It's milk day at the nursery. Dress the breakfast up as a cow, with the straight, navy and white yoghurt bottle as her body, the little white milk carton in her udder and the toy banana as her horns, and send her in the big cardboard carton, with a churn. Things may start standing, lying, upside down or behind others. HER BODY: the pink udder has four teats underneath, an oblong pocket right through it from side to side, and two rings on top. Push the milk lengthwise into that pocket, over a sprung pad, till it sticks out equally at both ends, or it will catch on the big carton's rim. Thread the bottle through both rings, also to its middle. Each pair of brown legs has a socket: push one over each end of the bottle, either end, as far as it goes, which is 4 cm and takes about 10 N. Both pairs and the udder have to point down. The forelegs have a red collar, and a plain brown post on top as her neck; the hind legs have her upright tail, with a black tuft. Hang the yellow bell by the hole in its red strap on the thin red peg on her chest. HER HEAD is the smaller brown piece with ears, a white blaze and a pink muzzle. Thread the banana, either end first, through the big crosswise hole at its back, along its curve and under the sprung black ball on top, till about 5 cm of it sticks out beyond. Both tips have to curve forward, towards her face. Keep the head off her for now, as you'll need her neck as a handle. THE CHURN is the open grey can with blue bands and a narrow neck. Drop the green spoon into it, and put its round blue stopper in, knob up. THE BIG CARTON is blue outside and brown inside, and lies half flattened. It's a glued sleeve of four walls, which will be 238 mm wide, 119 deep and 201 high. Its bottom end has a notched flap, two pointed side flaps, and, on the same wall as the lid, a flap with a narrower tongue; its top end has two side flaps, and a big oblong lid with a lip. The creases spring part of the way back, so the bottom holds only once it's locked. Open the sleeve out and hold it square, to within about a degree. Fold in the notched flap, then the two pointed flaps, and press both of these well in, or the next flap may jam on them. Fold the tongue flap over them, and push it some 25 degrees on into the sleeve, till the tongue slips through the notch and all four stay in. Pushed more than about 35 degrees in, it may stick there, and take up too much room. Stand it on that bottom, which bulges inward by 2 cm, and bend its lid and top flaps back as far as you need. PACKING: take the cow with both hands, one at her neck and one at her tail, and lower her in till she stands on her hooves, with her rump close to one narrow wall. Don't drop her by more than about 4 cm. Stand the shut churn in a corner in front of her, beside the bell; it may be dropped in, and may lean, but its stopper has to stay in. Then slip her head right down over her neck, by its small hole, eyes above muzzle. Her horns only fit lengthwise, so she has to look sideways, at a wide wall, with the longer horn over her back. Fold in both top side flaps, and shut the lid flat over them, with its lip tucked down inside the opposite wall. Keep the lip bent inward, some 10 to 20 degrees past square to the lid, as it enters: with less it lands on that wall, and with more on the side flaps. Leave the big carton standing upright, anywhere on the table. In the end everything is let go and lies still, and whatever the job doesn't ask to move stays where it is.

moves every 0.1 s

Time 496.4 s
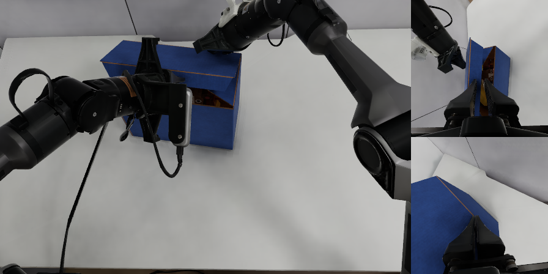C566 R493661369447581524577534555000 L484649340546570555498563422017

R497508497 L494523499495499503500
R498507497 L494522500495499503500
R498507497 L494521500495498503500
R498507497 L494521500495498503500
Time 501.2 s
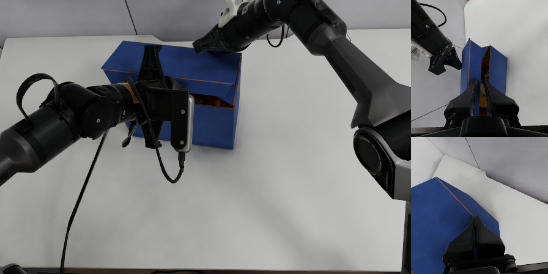C566 R493661369447581525577534554000 L484652339545571554497561421017

L498510500
L498509500
L498509500
L498510500
L498510500
L498510500
L498509500
L498509500
L498509501
L498509501
L498508501
L498508501
L498507501
L498507501
L498507501
L498507501
L498507501
L498507501
L498507501
L498507501
L498503498
L499499496500500500500
L499501495
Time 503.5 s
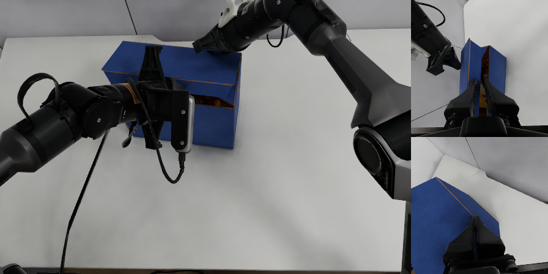C566 R493661369447581525577534554000 L484653338545572553498561421017

L499503494
L498504493
L498505493
L499503494
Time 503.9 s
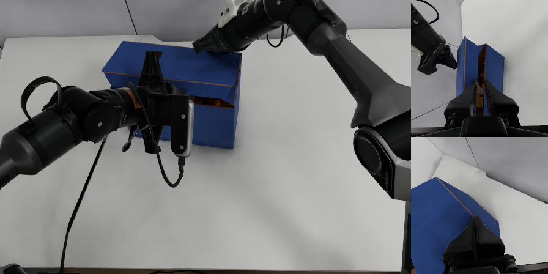C566 R493661369447581525577534554000 L484655337544573552497559420017

L499501494
L499499496
L500497497
L500496498
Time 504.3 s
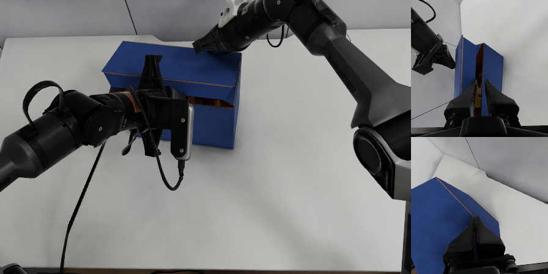C566 R493661369447581525577534554000 L484656336544573552497559420017

L500496498
L500496498
L500495498
L500496498
L500496498
L500495498
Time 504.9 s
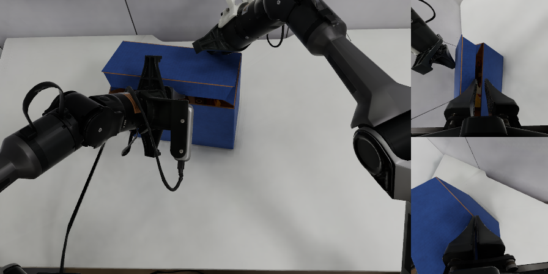C566 R493661369447581525577534554000 L483656336544573553497560420017

L500495498
L501495498
L501495499
L501494499
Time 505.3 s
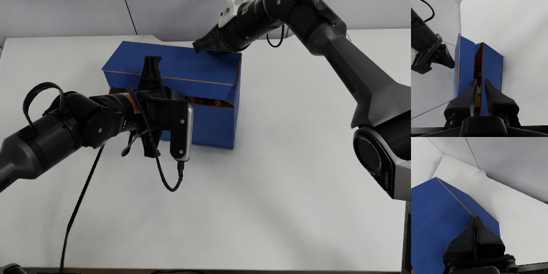C566 R493661369447581525577534554000 L483657336544573553497560420017

L501494499
L500492497
L498489495
L498486494
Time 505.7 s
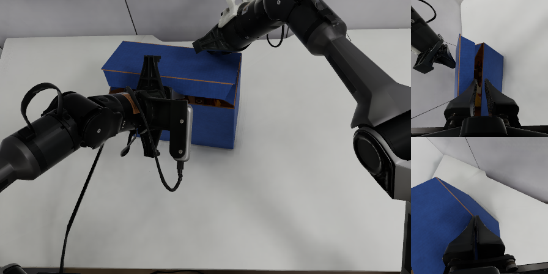C566 R493661369447581525577534554000 L483656336544573553497560420017

L498485494
L500488496
L502490498
L503490499
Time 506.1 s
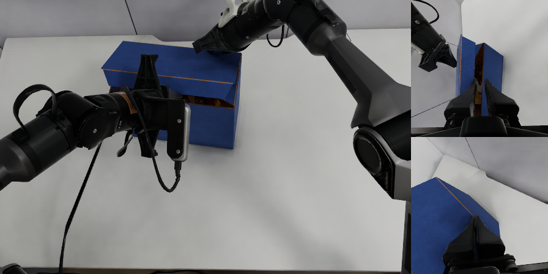C566 R493661369447581525577534554000 L482654335544573553497560420017

L503491498
L503492498
L502492498
L502492498
L502493498
L502493498
L502492498
L502493498
L502493498
L502492498
L502493498
L502493498
R499501499 L502491497
R499502498499499499500 L502489496
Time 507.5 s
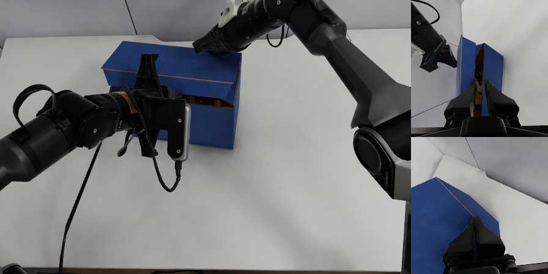C566 R493661369447581525577534554000 L483654335543573553497560420017

R499502497 L504488497
R499503496 L505486498
R499504495498499499500 L506488500
R499505494 L506490500
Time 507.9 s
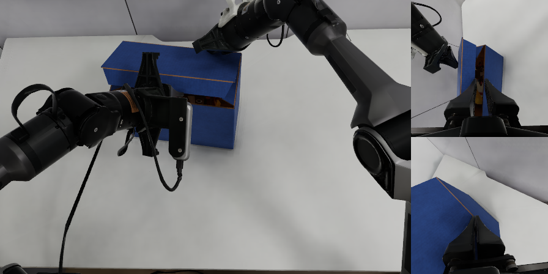C566 R493661369447581525577534554000 L483652335544573553497560420017

R499505494 L505491500
R499505495 L504493500
R499505494 L503494500
R499505494 L502494500
R499505494 L502494499
R499505494 L503494499
R499505494 L502494499
R499505495 L502494499
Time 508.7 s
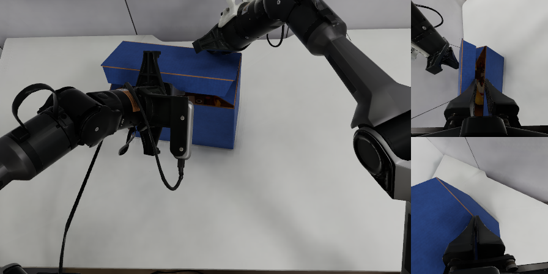C566 R493661369447581525577534554000 L484652335544573553497560420017

R499505495 L502494499
R499504495 L502494499
R499504495 L502494499
R499504495 L502494499
R499504495 L502495500
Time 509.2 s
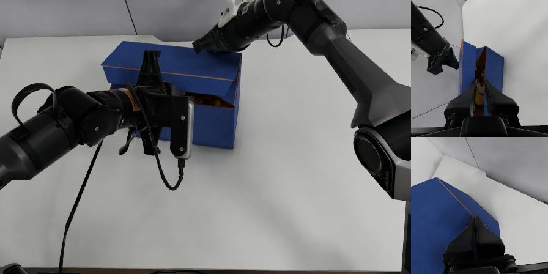C566 R493661369447581525577534554000 L484651335544572553497560420017

R499504495 L502496500
R499504495 L501497499
R499504495 L500498499
R499504495
R499504495
R499504496
R499504496
R499504496
R499504496 L499498501
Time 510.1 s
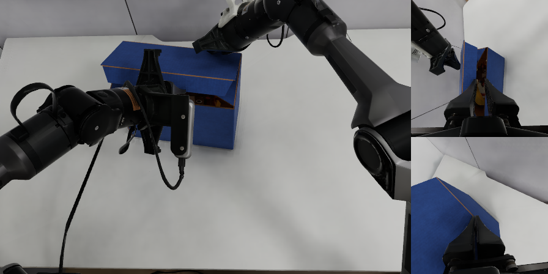C566 R493661369447581525577534554000 L484651335544572553497561421017

R499504496 L498498504
R499505495 L499500505
R499505494497498499500 L499502505
R499506494497498499500 L499506504
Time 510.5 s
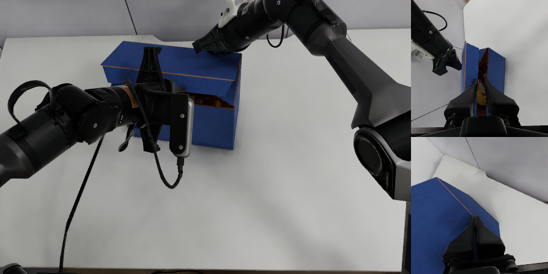C566 R493661369447581525577534554000 L484650336545571554496561421017

R499506494497498498500 L498509504498499501500
R499507493497498498500 L499511504
R499507492496498498500 L499512504
R499508492496498498500 L499512505
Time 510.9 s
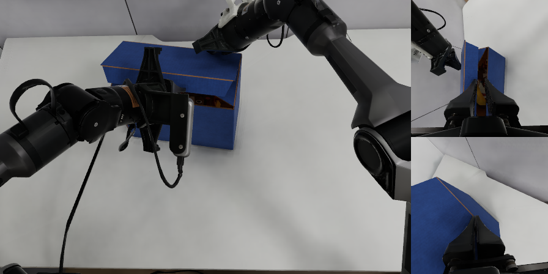C566 R493661369447581525577534554000 L484651336545572553496561421017

R499508492496497498500 L499514506
R499508491496497498500 L499515507
R499509491496497498500 L499516508500498500500
R499509491496497498500 L498516508
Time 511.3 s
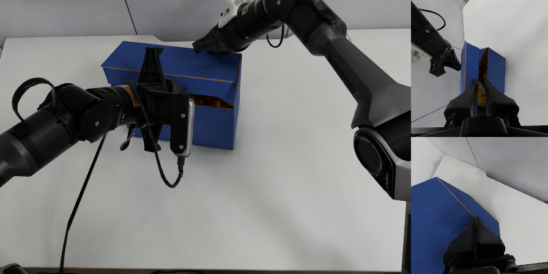C566 R493661368447581525577534554000 L485651336545572553496561421017

R499509491496497498500 L498517509
R499509491496497498500 L498516509500498500500
R499509491496497498500 L498516510
R499509491496497498500 L498515509
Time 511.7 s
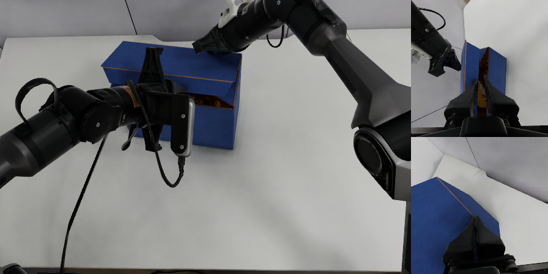C566 R493661368447581525577534554000 L485652337546571554496562422017

R499508491496497498500 L498514508
R499509491496497498500 L498514507
R499509491496497498500 L498514507
R499508491496497498500 L498514507
R499509491496497498500 L498514507
R499509491496497498500 L498514507
R499509491496497498500 L498514507
R499509491496497498500 L498514507
R499509491496497498500 L498513507
R499509491496497498500 L498513507
R499508491496497498500 L498514507
R499509491496497498500 L498514507
R499509491496497498500 L498513508
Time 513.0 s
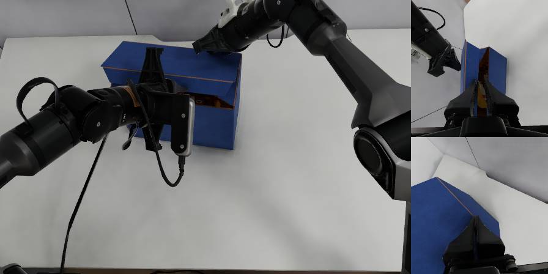C566 R493661368447581525577534554000 L485652337546571554496562422017

R499509491496497498500 L498513509
R499509491496497498500 L498513510
R499508491496497498500 L498512511
R499508492496498498500 L498511511
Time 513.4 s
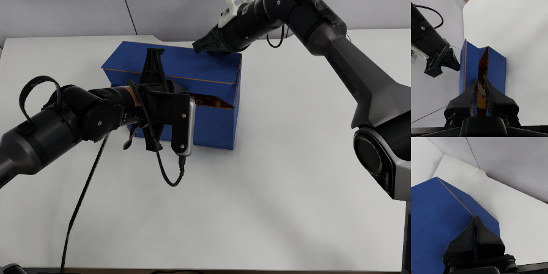C566 R493661368447581525577534554000 L485653338546571553496561421017

R499508492496498498500 L498510512
R499508492496498498500 L498509512
R499508492496498498500 L498508511
R499508492496498498500 L498507511
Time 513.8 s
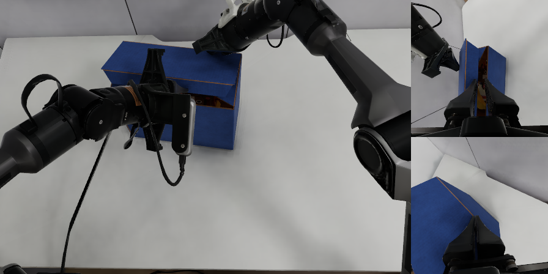C566 R493661368447581524577534554000 L485654338546572553496561421017

R499508492496498498500 L498507511501497500500
R499508492496498498500 L498507511501497500500
R499508492496498498500 L498507511501497499500
R499508492496498498500 L498507511
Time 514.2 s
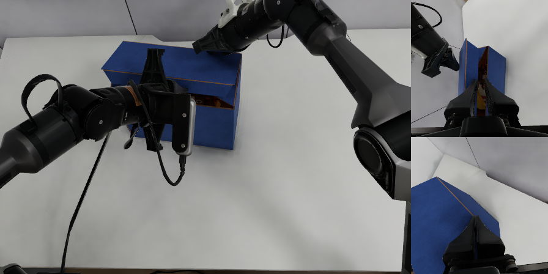C566 R493661368447581524577534554000 L485654338546572553496561421017

R499508492496498498500 L498507511
R499508492496498498500 L498507511
R499508492496498498500 L498507511
R499508492496498498500 L498507511
R499508492496498498500 L498507511
R499508492496498498500 L498507511
R499508492496498498500 L498508512
R499508491496497498500 L498508513
R499509491496497498500 L499508514
R499509491496497498500 L499509515
R499509490496497498500 L499508515
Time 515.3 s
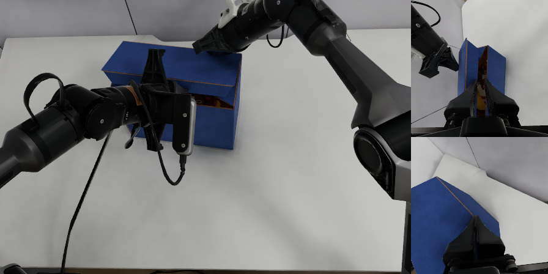C566 R493661368447581524577534554000 L485655338545572552496560420017

R499509490496497498500 L499507516502497500500
R499509491495498498500 L498505516502497499500
R499509491495498498500 L498504515502497499500
R499509491495498498500 L498503514503497499500
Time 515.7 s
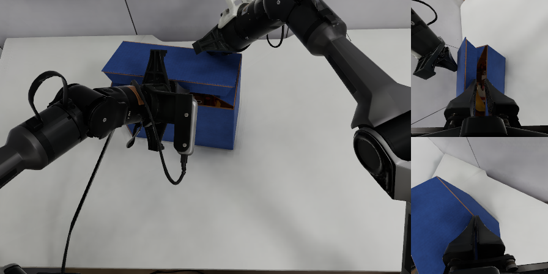C566 R493661368447581524577534555000 L485656338545573552495560420017

R499509491496498498500 L498502514503497499500
R499509491496498498500 L498502514502497499500
R499509491496498498500 L497502514502497499500
R499509491496498498500 L497502514503497499500
R499509491496498498500 L498502514503497499500
R499509491496498498500 L498502514503497499500
R499509491496498498500 L497502514503497499500
R499509491496498498500 L497502514502497499500
R499509491496498498500 L498502514503497499500
R499509491496498498500 L498502514503497499500
R500502495498499499500 L497502513502497499500
R501495500500499501500 L497502512502497499500
R504488493501498503500 L497502511503497499500
R508480487502496504500 L497502511503497499500
R512474477504495507500 L497502511502497499500
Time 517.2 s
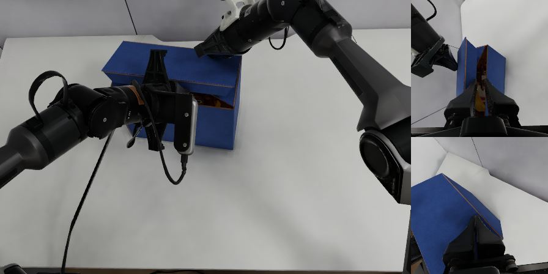C566 R493659364444580522574536557000 L485656338545573552496560420017

R515470474506494509500 L497502511502497499500
R514473482507496508500 L497502511502497499500
R513476486508498508500 L497501511503497499500
R513478490509499508500 L497500511503497499500
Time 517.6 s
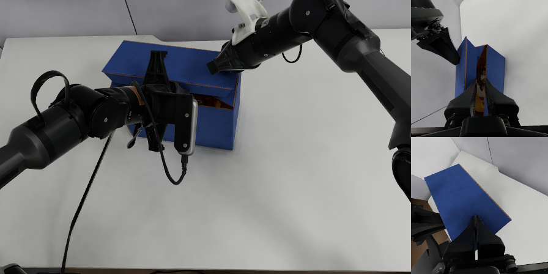C566 R496655353437576518566540563000 L485657338545573551496559419016

R513478491509500508500 L497499511503497499500
R512479496509501507500 L498498511503498499500
R511482500508502506500 L498498511504498498500
R510484504508503505500 L498497512504498498500
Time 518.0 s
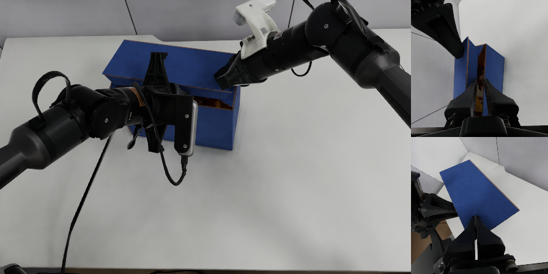C566 R497653347432572516561543567000 L485658338544574551495558419016

R510486506508503504500 L498496512504498498500
R510486508508504503500 L498495512504497498500
R509487509508504503500 L499495513504497498500
R509489511508504502500 L499494513504497498500
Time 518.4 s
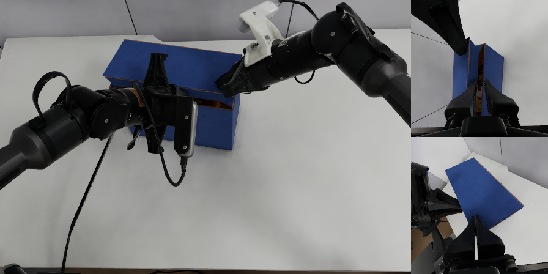C566 R498653343430569516558544568000 L485658338544574550495558419016

R508491512507504502500 L499494513505497498500
R508491514506505501500 L499493513505497498500
R508490514506505501500 L499493513505498498500
R508490514506505501500 L499493513505498497500
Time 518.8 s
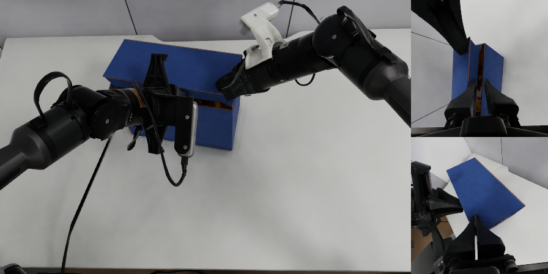C566 R498653343429569516558544569000 L485659338544575550495558418016

R508490515506505500500 L499493513505498498500
R508490515506505500500 L499493513505498498500
R508490515506505500500 L499492514505497497500
R508490515506505500500 L499492513505497497500
R508490515506505500500 L499493513505497497500
R508490515506505500500 L499492514505497497500
R507490514505504500500 L499492514505497497500
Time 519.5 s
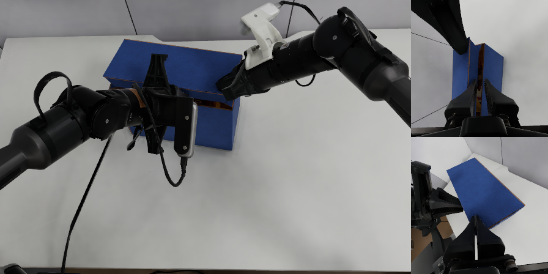C566 R498653343429569516558544569000 L485659338544575550494558419016

R506491513505504501500 L499493513505497497500
R504491511504503501500 L499493513505497497500
R504492511504503501500 L499493513505497497500
R504492510504503501500 L499493513504497498500
R503492510504503501500 L499493513504497498500
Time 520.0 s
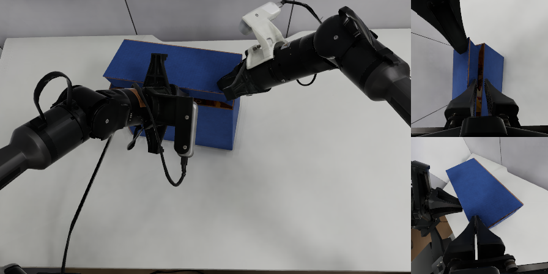C566 R498653343429569517559543569000 L485659338544574550495558419016

R503492510504503501500 L499493513505497497500
R503492510504503501500 L499493513505498498500
R503492510504503501500 L499493513505498498500
R503492510504503501500 L499493513505498498500
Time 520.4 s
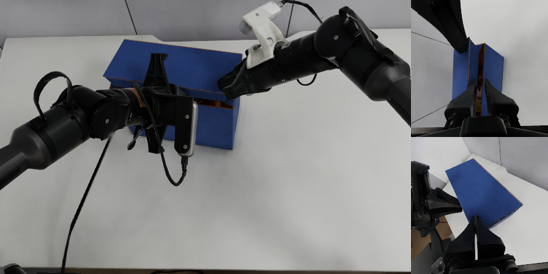C566 R499653344430569518559543569000 L485658338544574551495558419016

R503492509504502501500 L499493512505498498500
R502493507503501501500 L499494512504498498500
R501494504 L498494511504498498500
R500493503 L498495511504498499500
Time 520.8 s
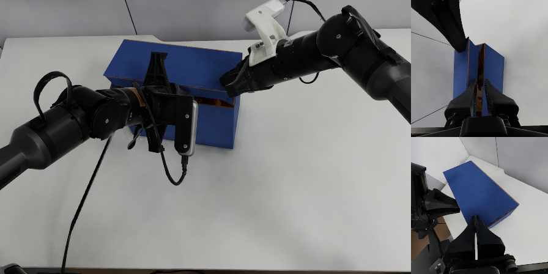C566 R499653345430569520560542568000 L485658338544574551495559419016

R499494503 L498495511504498498500
R499494502 L498495511504498498500
R499494502 L498495511504498498500
R499494502 L498495511503497498500
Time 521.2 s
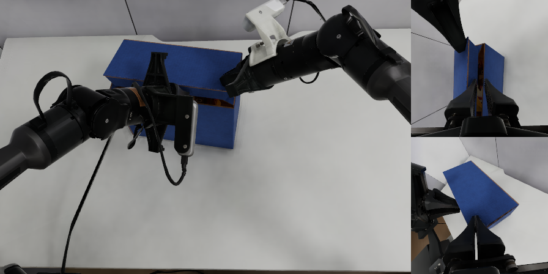C566 R500653345430569520560542568000 L485658338544574551495559419016

R499493502 L498495511503497498500
R499494502 L498495511503497498500
R499494502 L498495511503497498500
R499494502 L498495510503498498500
R499494502 L498495510503498498500
